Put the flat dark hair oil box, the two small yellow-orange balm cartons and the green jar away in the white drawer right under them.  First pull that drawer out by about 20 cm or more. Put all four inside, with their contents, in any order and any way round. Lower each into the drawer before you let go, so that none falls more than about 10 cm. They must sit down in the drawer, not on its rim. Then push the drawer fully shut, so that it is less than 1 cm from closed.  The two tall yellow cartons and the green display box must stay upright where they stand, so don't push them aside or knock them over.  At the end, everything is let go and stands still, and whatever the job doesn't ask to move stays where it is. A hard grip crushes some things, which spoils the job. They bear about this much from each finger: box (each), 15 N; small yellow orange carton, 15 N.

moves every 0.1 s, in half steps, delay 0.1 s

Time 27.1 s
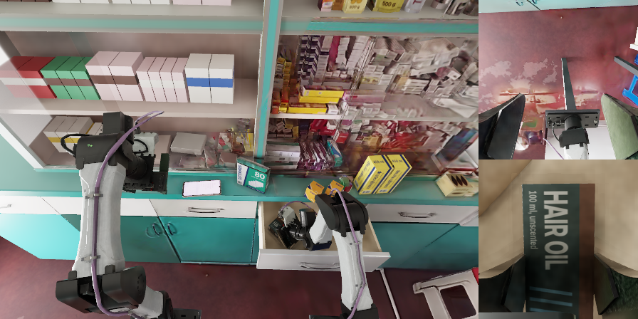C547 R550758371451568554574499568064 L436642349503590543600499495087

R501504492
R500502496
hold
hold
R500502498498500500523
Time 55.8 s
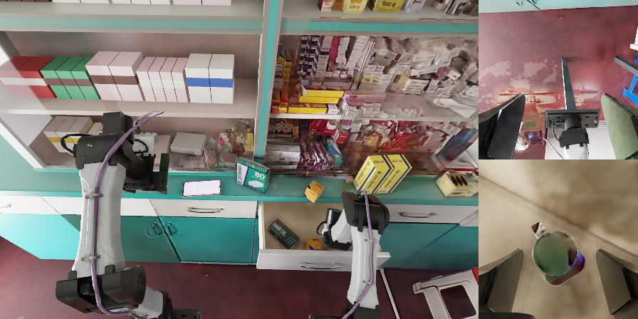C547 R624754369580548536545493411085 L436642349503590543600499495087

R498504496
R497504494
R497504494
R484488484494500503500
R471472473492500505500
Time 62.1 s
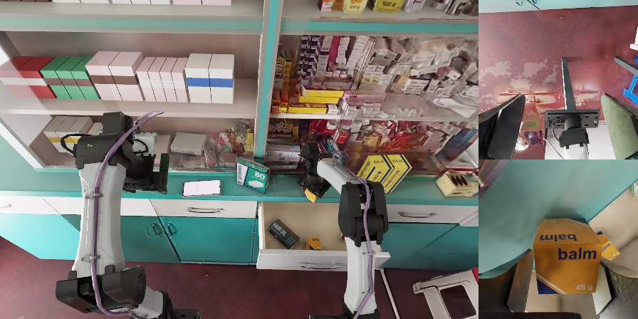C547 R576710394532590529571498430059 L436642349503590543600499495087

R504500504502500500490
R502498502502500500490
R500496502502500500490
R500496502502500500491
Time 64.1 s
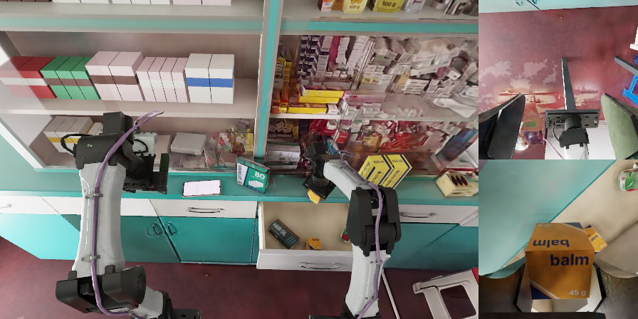C547 R578702387532590530571498430049 L436642349503590543600499495087

R496500504
R496500504
R497498506
R497498506
R499498506
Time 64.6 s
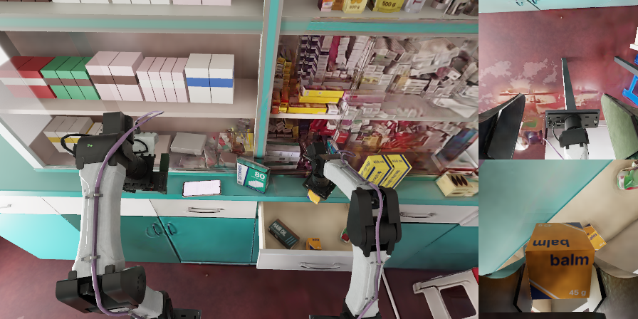C547 R577702386532590530571498430049 L436642349503590543600499495087

R499498506
R501500506
R501500506
hold
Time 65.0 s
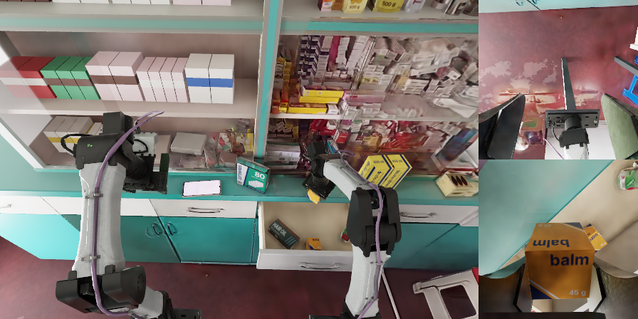C547 R577702387532590530571498430049 L436642349503590543600499495087

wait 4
R502504500
R502504498
hold
hold
R515506474498504498500
R528510447494510499500
R544520425492514497500
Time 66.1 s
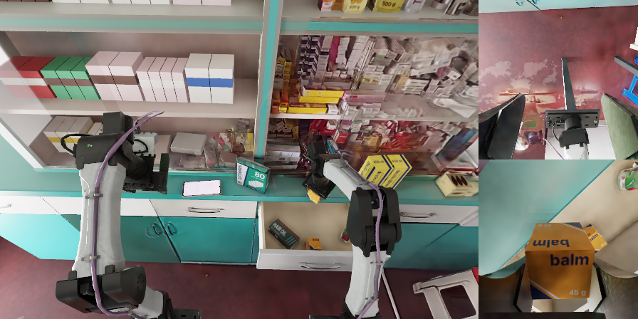C547 R578704384533590528571496430049 L436642349503590543600499495087

R552518424496518496500
R554512442502518498500
R555528456504518498500
R553544466506518497500
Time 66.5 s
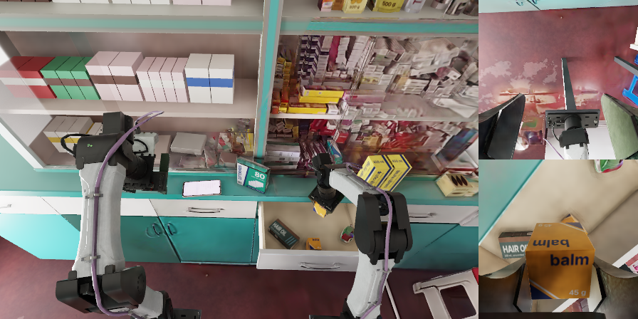C547 R583707373535591521566491426049 L436642349503590543600499495087

R549552470506518497500
R546562477506518497500
R543566487510516499500
R543576491510516499500
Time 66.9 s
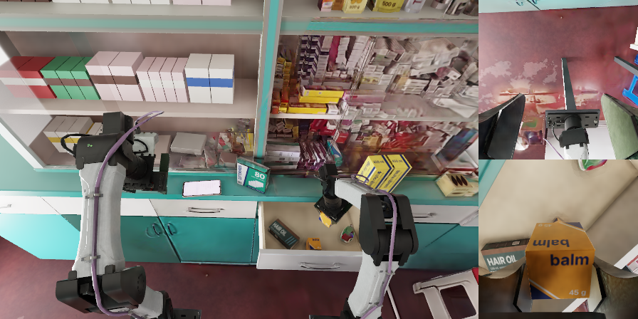C547 R590717367538591518560491420049 L436642349503590543600499495087

R541590489508516499500
R539602490506516499500
R535610486504514500500
R532610484506514499500
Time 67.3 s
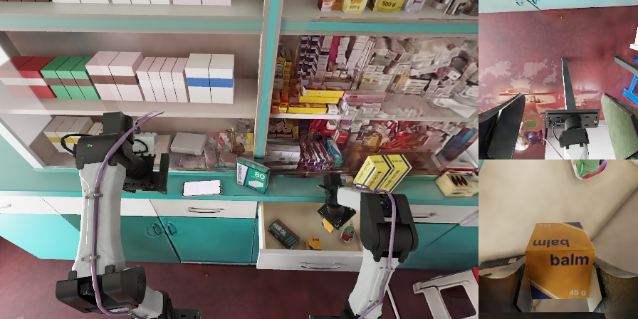C547 R594727366539590518555493417049 L436642349503590543600499495087

R531606487508514501500
R529600489508512501500
R523576491508510501500
R517566492506508501500
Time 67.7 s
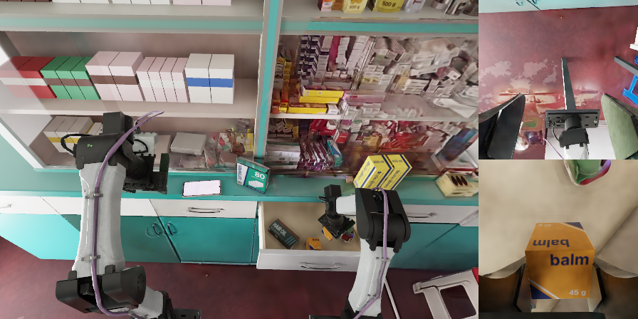C547 R598742364540590518550495413049 L436642349503590543600499495087

R513558493506506501500
R511560489502506502500
R510560479
R510554477
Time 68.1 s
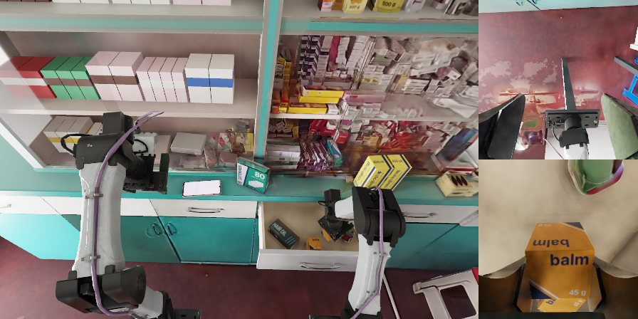C547 R599748366540589520549498413049 L436642349503590543600499495087

R510546477
R510542477498504502500
R509542475
R509544473
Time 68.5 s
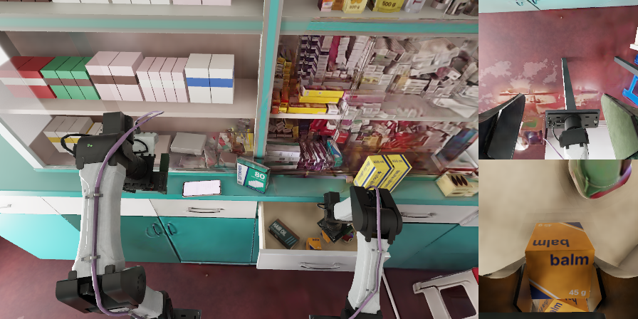C547 R600751367541589521548499412049 L436642349503590543600499495087

R507544471
R507538471496504502500
R505530471
R505526471
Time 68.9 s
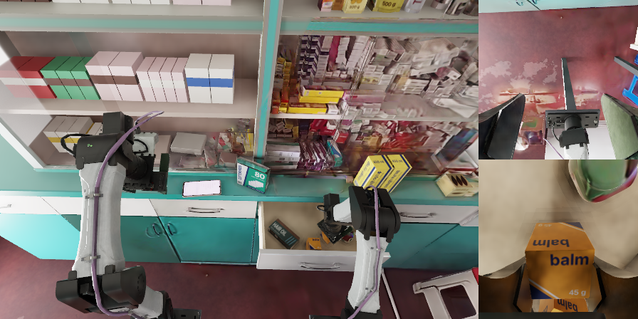C547 R600753367541589522548500412049 L436642349503590543600499495087

R505526471494504503500
R505526469494504503500
R505526469494504503500
R503522472494502503500
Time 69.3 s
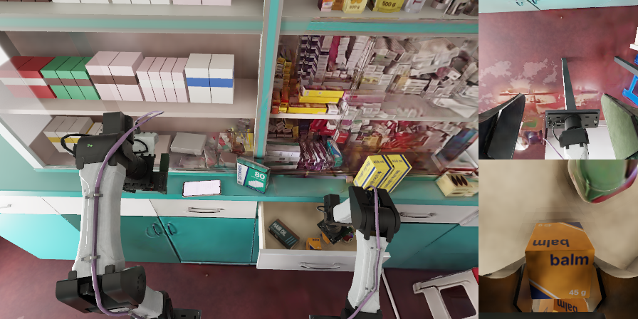C547 R600755365541589521547499412049 L436642349503590543600499495087

R500514484
R498504498
R498500504
hold
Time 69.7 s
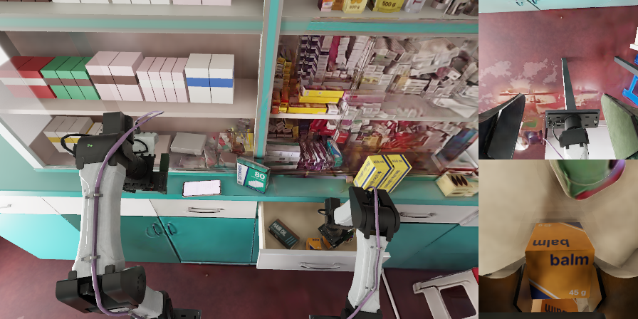C547 R601757363541589519546498411049 L436642349503590543600499495087

hold
hold
hold
hold
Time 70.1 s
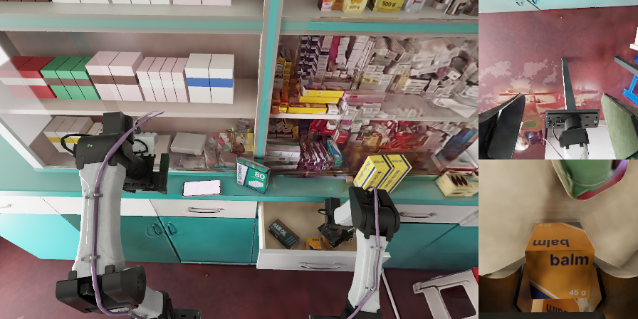C547 R601757363540589520546499411049 L436642349503590543600499495087

hold
R500500498498500500536
R500500500498500500536
R500500498498500500525
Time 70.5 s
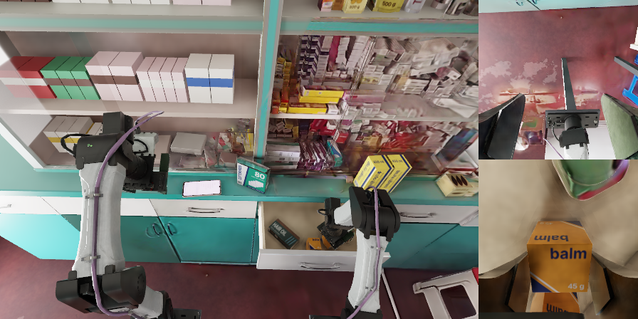C547 R601757363540589520546499411071 L436642349503590543600499495087

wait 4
R498476500
R496454500502500502500
R500414500505502508500
R505374506509504511500
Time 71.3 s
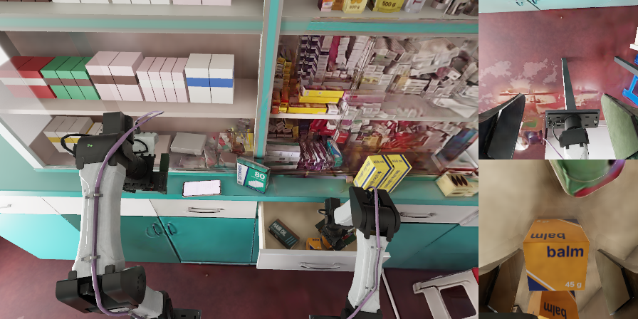C547 R600756362540590518546498411083 L436642349503590543600499495087

R512348499514506517460
R516348484512506521460
R515362454509506527460
R515376434507506531460
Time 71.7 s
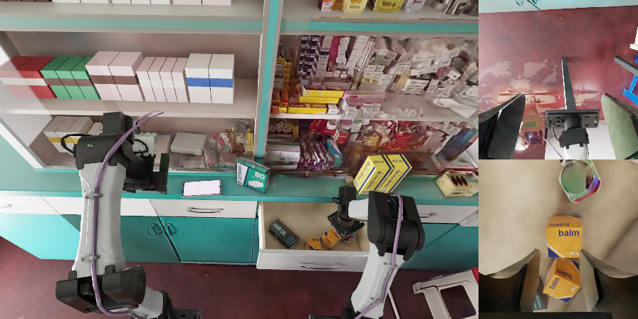C547 R606731365534590527540512409039 L436642349503590543600499495087

R513392414510504535461
R512402404514504537480
R505430401516502536500
R498450406518500534500
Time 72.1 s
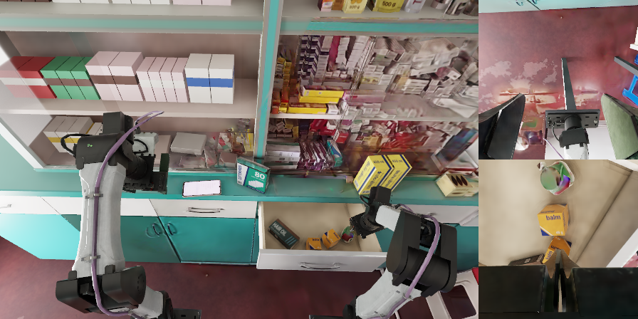C547 R613715352523592531528524407000 L436642349503590543600499495087

R489466421517496528500
R487482423521496526500
R492490426525498523500
R494496430526500521500
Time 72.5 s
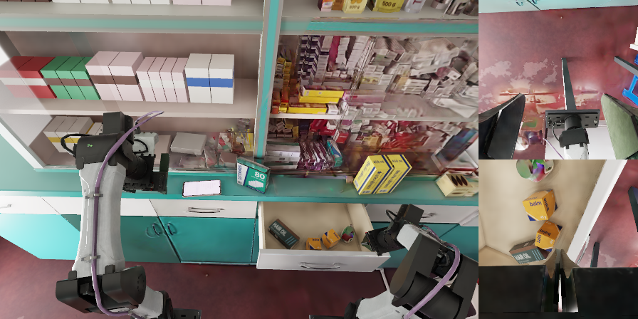C547 R615713339512593535519532407000 L436642349503590543600499495087

R497508440530500517500
R498518450534500512500
R500518464533498506500
R502530480537500504500
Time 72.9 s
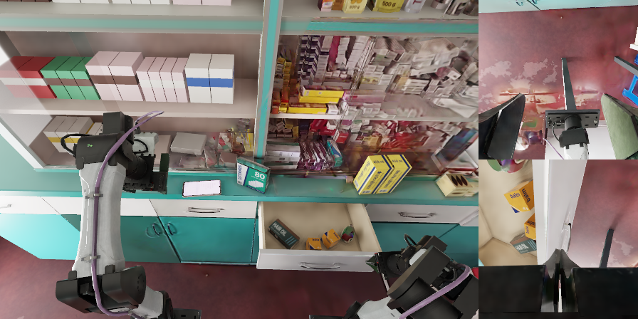C547 R615719323503591542504542409000 L436642349503590543600499495087

R505544491538500502500
R502542500532498500500
R502548516530498499500
R512550535531500493500
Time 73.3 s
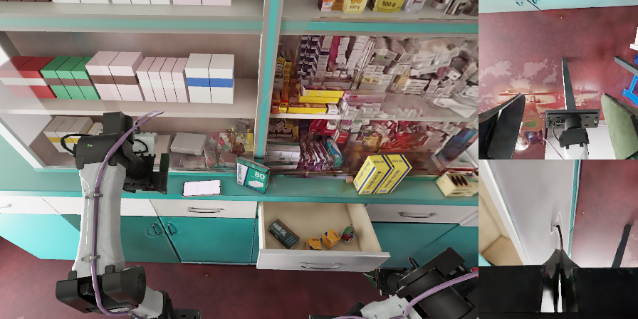C547 R614727319499586551497551414000 L436642349503590543600499495087

R512538533525500491500
R513524543523500489500
R523508560523502487500
R518502572519500490500
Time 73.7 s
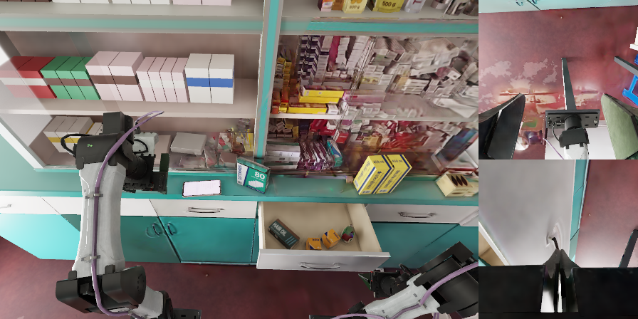C547 R615736322501583556496556417000 L436642349503590543600499495087

R507496580515500494500
R514484589519500492500
R522484594523502491500
R521486598525504493500
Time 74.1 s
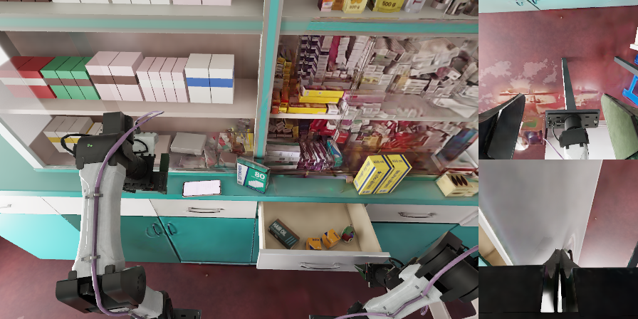C547 R614737332499580560498560420000 L436642349503590543600499495087

R518486607528504495500
R522476610531504493500
R532464627541502487500
R535456637545502487500
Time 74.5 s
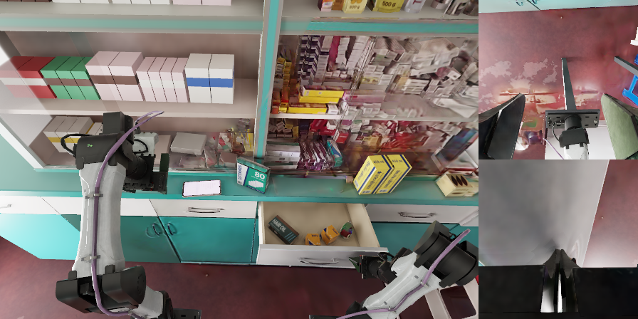C547 R612741340498579561495561421000 L436642349503590543600499495087

R535456631545502487500
R533452637547502487500
R532450641549500487500
R531448631547500487500
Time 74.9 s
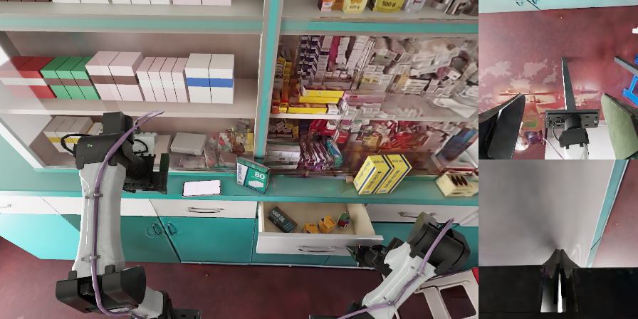C547 R613742351498575567494566426000 L436642349503590543600499495087

R529446636547500485500
R525442638549500487500
R524444626545502487500
R524444628541502485500
